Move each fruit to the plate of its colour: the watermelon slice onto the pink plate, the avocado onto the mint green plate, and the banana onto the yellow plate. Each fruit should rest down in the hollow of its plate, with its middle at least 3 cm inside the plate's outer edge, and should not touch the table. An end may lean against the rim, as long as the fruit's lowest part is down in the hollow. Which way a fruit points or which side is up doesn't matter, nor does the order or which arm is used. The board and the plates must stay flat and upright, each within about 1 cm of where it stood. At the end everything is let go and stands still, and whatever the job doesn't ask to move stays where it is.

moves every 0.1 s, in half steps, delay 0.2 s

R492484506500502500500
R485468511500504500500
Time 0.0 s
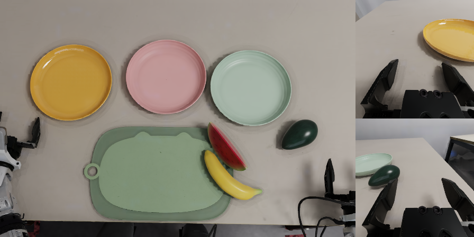C573 R596716291504505600600503496082e555696229 L408728320509526596599511488082e425705237

R468450528498520500500
R463444542498538500500
R451456543488546501500
R451468541478546503500
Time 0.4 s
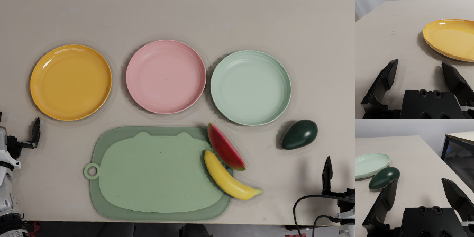C573 R593713293517509598599503483082e551700221 L408728320509526596599511488082e425705237

R450488531470546508500
R449502523469548510500
R447510517469548514500
R447514513471548516500
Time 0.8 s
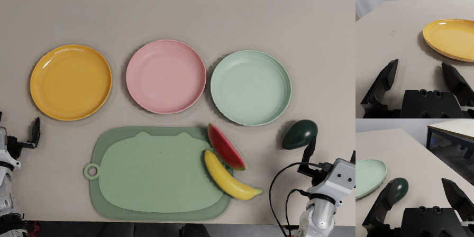C573 R584710300543524587589501455082e545704220 L408728320509526596599511488082e425705237

R446520509471544518500
R446524507471542518500
R456518505475526516500
R460514505479510513500
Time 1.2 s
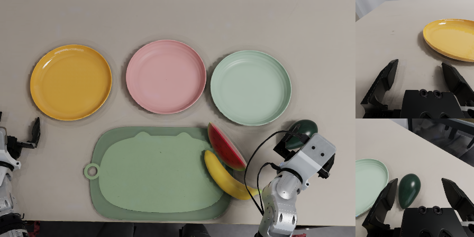C573 R575712303562542567573502431082e538707232 L408728320509526596599511488082e425705237

R480508501488502507500
R486502503
R492498503
R492498504
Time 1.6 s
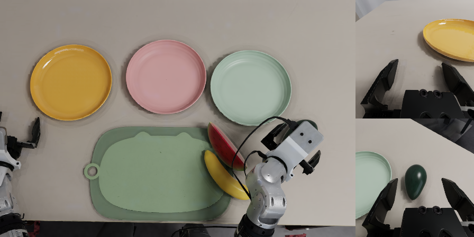C573 R572714303563550559569499427082e533708239 L408728320509526596599511488082e425705237

R492496504
R492498506
R494496504
R496496504
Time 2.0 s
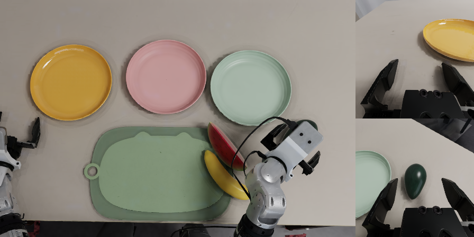C573 R571714303563551559569499427082e533708239 L408728320509526596599511488082e425705237

R496498502
hold
hold
hold
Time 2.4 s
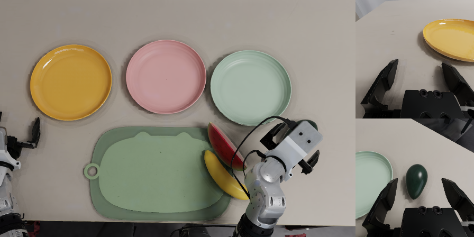C573 R571714303563550559569499428082e533708239 L408728320509526596599511488082e425705237

hold
R509520511
R515538521498498500500
R522546525
R517532513
R515526509
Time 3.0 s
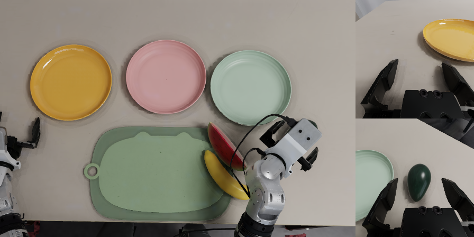C573 R572718306561551560570500429082e534708239 L408728320509526596599511488082e425705237

R514522507
R516524505
R514520505
R514518503
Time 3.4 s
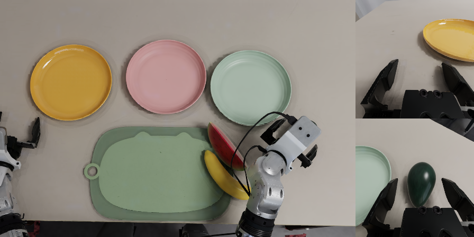C573 R573723308561552560570500429082e535707239 L408728320509526596599511488082e425705237

R514516503
R514512503
R512512503
R510506503
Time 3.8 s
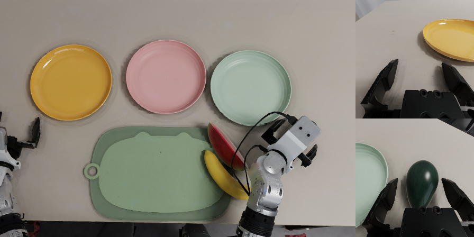C573 R574726309561552560570499429082e535707239 L408728320509526596599511488082e425705237

R510502501
R508496501
R508494501
R506494502
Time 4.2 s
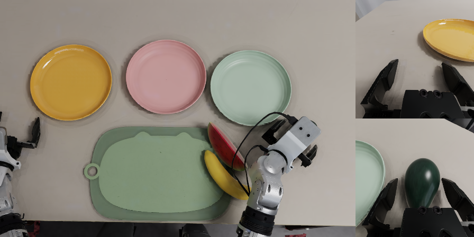C573 R575728309561552560570499429082e535707239 L408728320509526596599511488082e425705237

R506496502
R504496500
R504498500
hold
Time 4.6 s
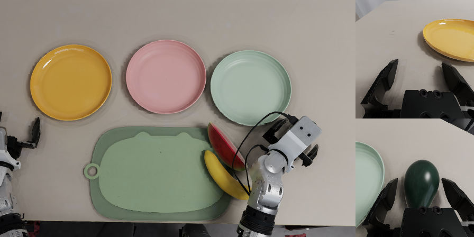C573 R575727309562551560570499428082e535707239 L408728320509526596599511488082e425705237

hold
R500500500500500500460
R502500500500500500460
R502500500500500500460
R500500500500500500460
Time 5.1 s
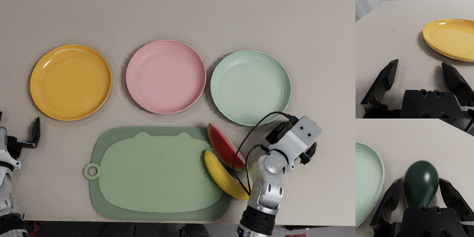C573 R576727309562551560570499429057e535707239 L408728320509526596599511488082e425705237

R500500500500502500460
R500500500500502500460
R500480500
R500460500502502500490
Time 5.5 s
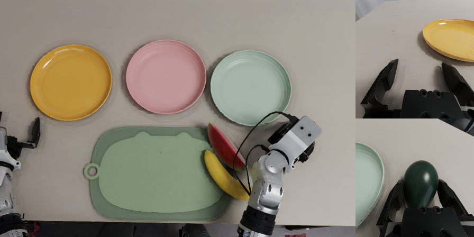C573 R576727310562551560570499429057e535707240 L408728320509526596599511488082e425705237

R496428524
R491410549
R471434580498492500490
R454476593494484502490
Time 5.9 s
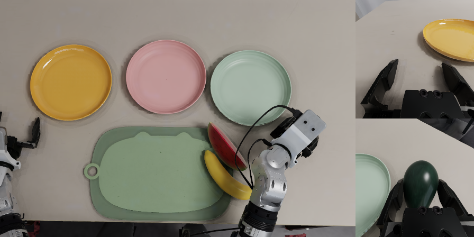C573 R575715314563548561569500428057e535704246 L408728320509526596599511488082e425705237

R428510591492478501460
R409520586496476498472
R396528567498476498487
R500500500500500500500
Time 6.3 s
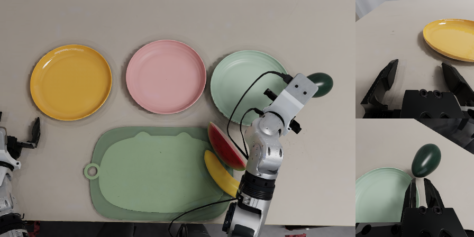C573 R565712330556551566576500435001e534698257 L408728320509526596599511488082e425705237

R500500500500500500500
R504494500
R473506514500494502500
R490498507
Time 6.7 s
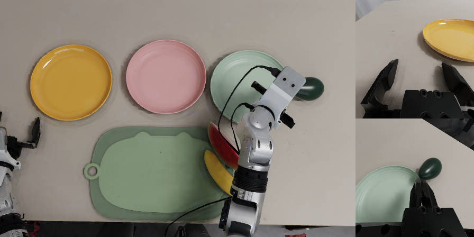C573 R561714332554551567578500437000e533697258 L408728320509526596599511488082e425705237

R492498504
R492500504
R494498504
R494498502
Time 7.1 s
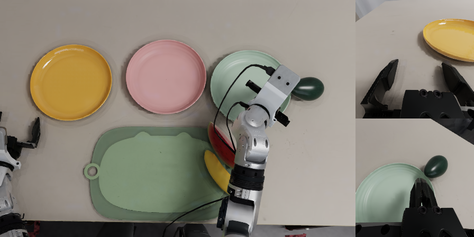C573 R561714333554550567578500437000e532697259 L408728320509526596599511488082e425705237

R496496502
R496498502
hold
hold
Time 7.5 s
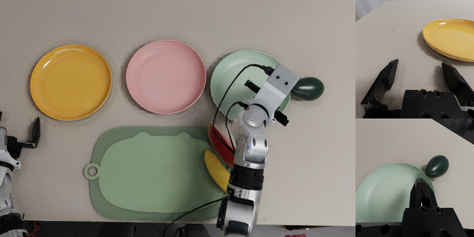C573 R561714333554550568578500438000e532697259 L408728320509526596599511488082e425705237

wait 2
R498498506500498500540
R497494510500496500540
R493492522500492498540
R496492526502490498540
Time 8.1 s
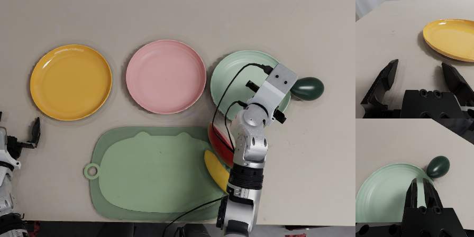C573 R559713334552550569579501439031e532696260 L408728320509526596599511488082e425705237

R495494522502492498538
R497498518502494498523
R497498518502494498507
R499500518502494498500
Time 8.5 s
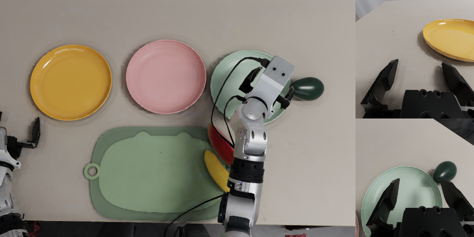C573 R558712338549549572583500444081e532694262 L408728320509526596599511488082e425705237

R499500516500494498500
R501500510
R501500510502496498500
R501500514
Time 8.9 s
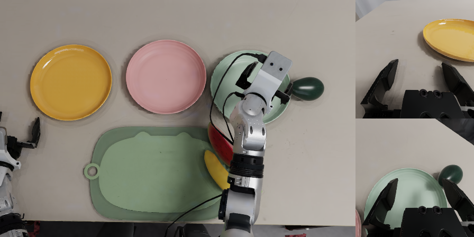C573 R557712341546549574585500447082e532692263 L408728320509526596599511488082e425705237

R503498512
R504498506
R506500500
R504498500
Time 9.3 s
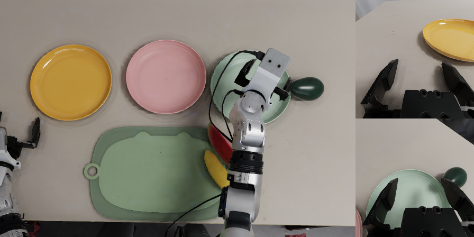C573 R556712343545548575586500448082e532691264 L408728320509526596599511488082e425705237

R504498500
R504498500
R504498500
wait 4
R525502486
R549502475
R566502466
R564504464
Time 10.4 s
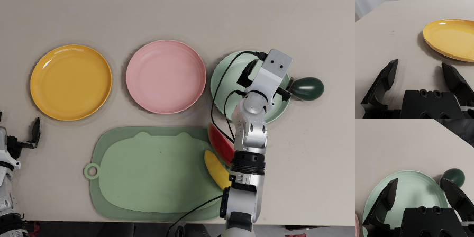C573 R561712341547547575585498448082e534692262 L408728320509526596599511488082e425705237

R558504466
R556504468
R546510473
R531510480
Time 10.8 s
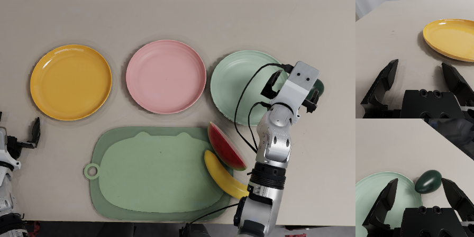C573 R573712335547547575585498448082e541693258 L408728320509526596599511488082e425705237

R516520493
R508528501
R508534503
R504524502
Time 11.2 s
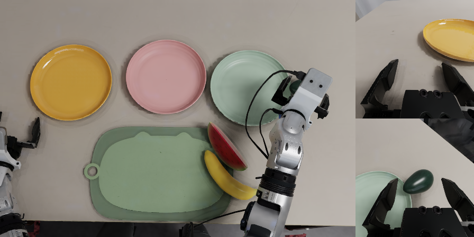C573 R577715333546547575586499449082e543693256 L408728320509526596599511488082e425705237

R502516502
R502514502
R502518504
R500518504
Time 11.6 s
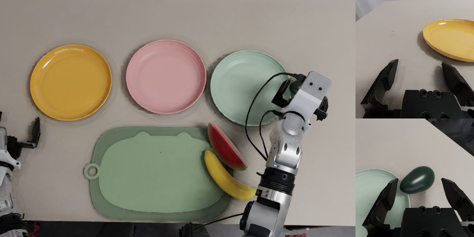C573 R578719333546548575586499448082e543693256 L408728320509526596599511488082e425705237

R500520504
R500516502
R500510502
hold
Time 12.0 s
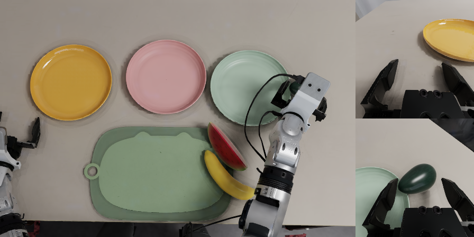C573 R578721334546548575586499448082e542693257 L408728320509526596599511488082e425705237

hold
hold
hold
hold
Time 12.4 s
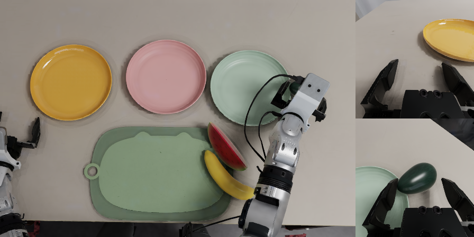C573 R578722334546548575586499448082e542693257 L408728320509526596599511488082e425705237

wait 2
R502498494
R503498488
R503500482
R505504482
R507502482
R509502481
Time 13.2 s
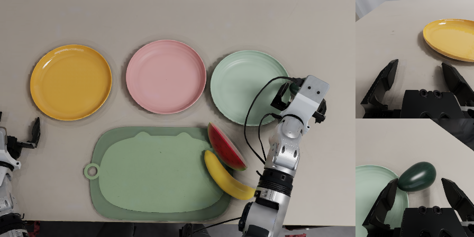C573 R578721332545547576586499449082e543695255 L408728320509526596599511488082e425705237

R511502479
R511504479
R511504479
R511506479
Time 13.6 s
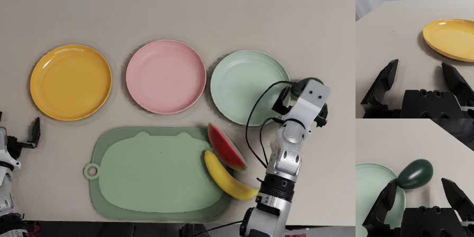C573 R578721330545547576586500449082e543696253 L408728320509526596599511488082e425705237

R513506479
R513508479
R511506479
R511508479
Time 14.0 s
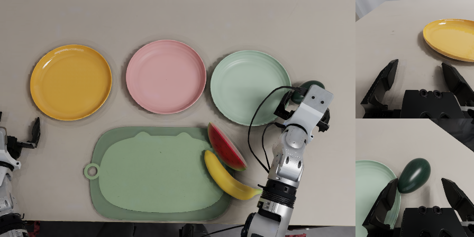C573 R580722327545547576586499449082e544697250 L408728320509526596599511488082e425705237

R511506479
R511508479
R511508477
R511508477
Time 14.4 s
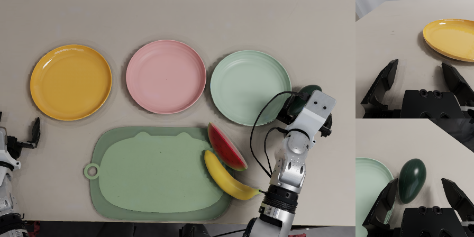C573 R581723324546547576586499449082e545699248 L408728320509526596599511488082e425705237

R511506477
R511506479
R511508479
R513508477
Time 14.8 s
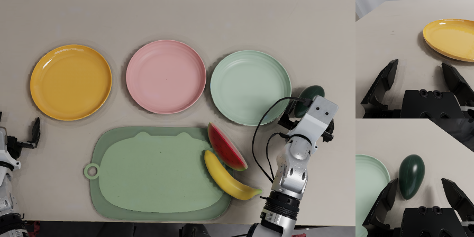C573 R582723322545547576586499449082e545699245 L408728320509526596599511488082e425705237

R511508477
R513506477
R509506483
R507506488
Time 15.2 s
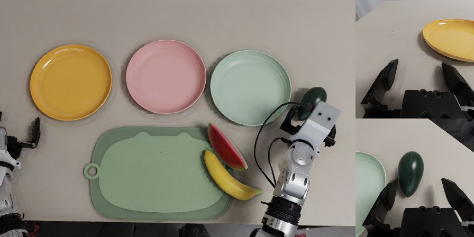C573 R583724320545547576586499449082e546700243 L408728320509526596599511488082e425705237

R505506492
R505506492
R505506492
R505506492
R505506492
R504504494
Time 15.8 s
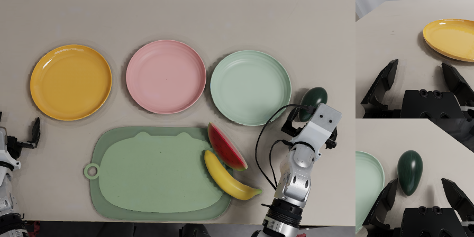C573 R583724319546547576586500449082e546700242 L408728320509526596599511488082e425705237

hold
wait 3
R497500514496500502500
R494500530492498503500
R499508542490498505500
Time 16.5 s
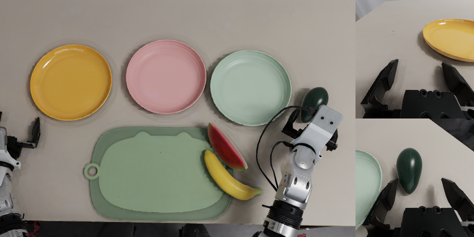C573 R584724318545548575586500448082e546699244 L408728320509526596599511488082e425705237

R503514540490498503500
R508516528492498501500
R510514523494498498500
R511510521
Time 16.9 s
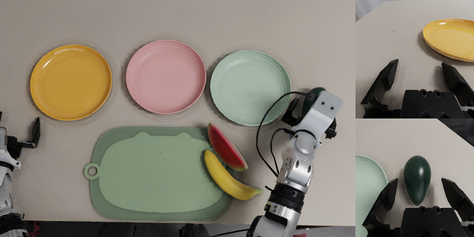C573 R583725325543553573586501449082e546695251 L408728320509526596599511488082e425705237

R509508519496498498500
R509506515
R505504514
R505504514
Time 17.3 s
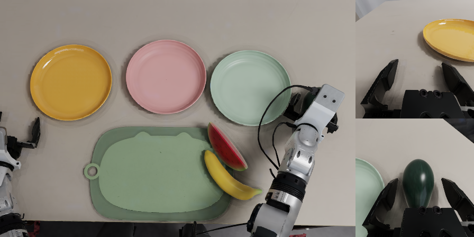C573 R585727328542554573586500449082e546691256 L408728320509526596599511488082e425705237

R505502516
R507502516
R505502510
R502504502
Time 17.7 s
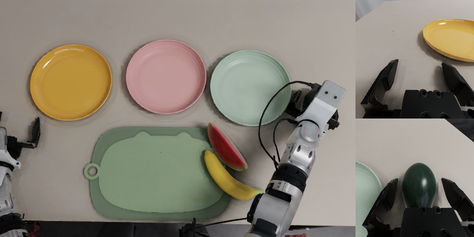C573 R586727331542554573586501449082e546687260 L408728320509526596599511488082e425705237

hold
R498494506
R499490508
R499490508
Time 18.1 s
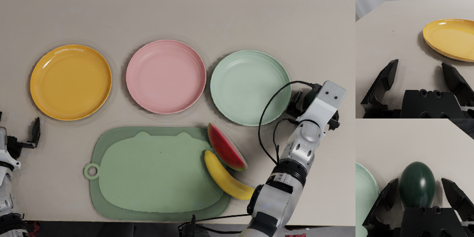C573 R587729330542555572586500449082e545683262 L408728320509526596599511488082e425705237

R498492506
R498496504
hold
hold
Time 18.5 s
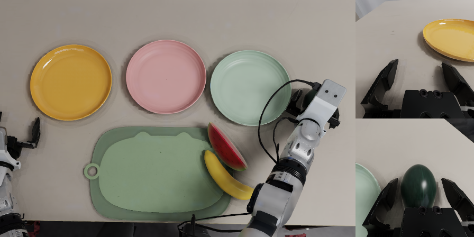C573 R587728331542554573587500450082e545682263 L408728320509526596599511488082e425705237

hold
hold
R500500500500500500460
R500500500500500500460
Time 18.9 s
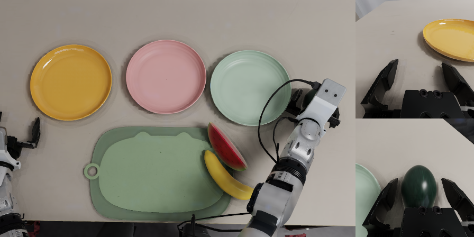C573 R587728331542554573587499450082e545682263 L408728320509526596599511488082e425705237

R500500500500500500460
R500500500500500500460
R500500500500500500460
R500500500500500500460
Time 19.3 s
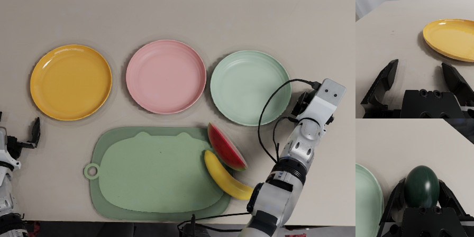C573 R587728331542554573587499450052e545682263 L408728320509526596599511488082e425705237

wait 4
R502484506498500502490
R500482502
R500470500
R481448515e505530480
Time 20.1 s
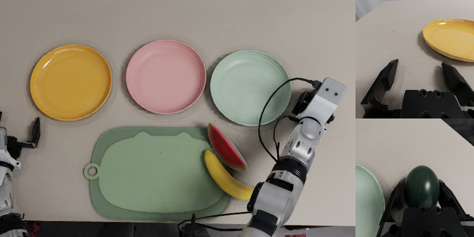C573 R587725332542554573587500450051e545682263 L408728320509526596599511488082e425705237

R464418532e499520492
R418416541506500500490
R398440535502504502490
R375472520502504502490
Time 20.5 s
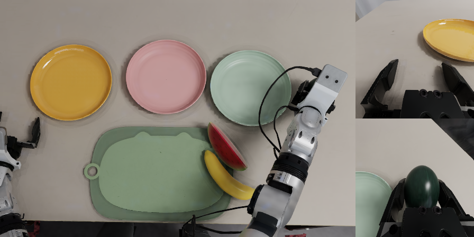C573 R582715337544554572586498449051e543685263 L408728320509526596599511488082e425705237

R378486504500506502490
R383502493502506502490
R391512487500506502490
R431516490502506500490
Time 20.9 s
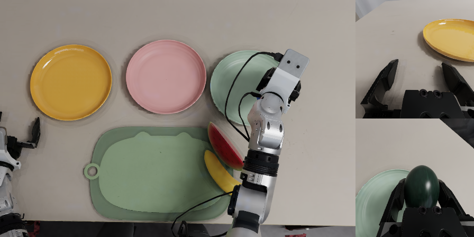C573 R559712340544554572586499449051e534690263 L408728320509526596599511488082e425705237

R454522497
R484514499
R492510499
R498506498
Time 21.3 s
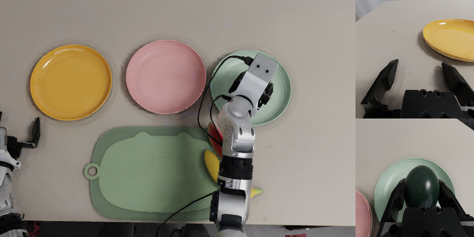C573 R549715339545554571585500447051e528694262 L408728320509526596599511488082e425705237

R498506498
R498506498
R498504498
R498504498
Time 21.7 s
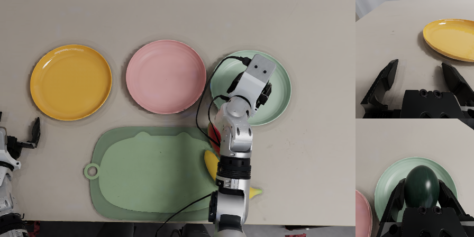C573 R549715339545554571584500446051e527695262 L408728320509526596599511488082e425705237

hold
hold
hold
hold
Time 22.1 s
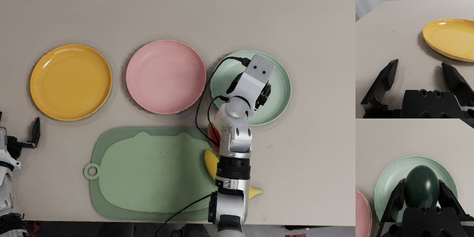C573 R549716338545554571584499446051e527695262 L408728320509526596599511488082e425705237

R500506500
R500512502
R502516502
R500520502
R500518502498500500490
R500518502
